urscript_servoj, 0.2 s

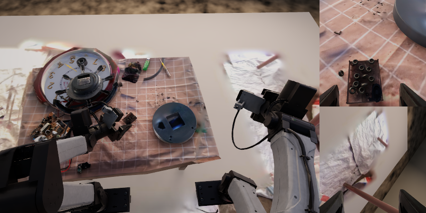R joints -30 58 44 -29 -3 -93, 274 -377 172, 66 -32 -68, 61 -29 73, 58. L joints 8 88 22 16 47 40, 299 147 32, 53 -67 -52, -77 -63 3, 64. Camera 0 -1 702, 47 -1 -88, -7 -100 -2
servoj([-0.5231, 1.0184, 0.7686, -0.4997, -0.0571, -1.6267]) # right
rq_move(105) # right
servoj([0.1440, 1.5390, 0.3813, 0.2737, 0.8273, 0.6952]) # left
rq_move(88) # left

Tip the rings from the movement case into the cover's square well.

servoj([-0.5231, 1.0169, 0.7726, -0.5002, -0.0450, -1.6214]) # right
rq_move(104) # right
servoj([0.1064, 1.6884, 0.3437, 0.5069, 0.7480, 0.6193]) # left
rq_move(86) # left
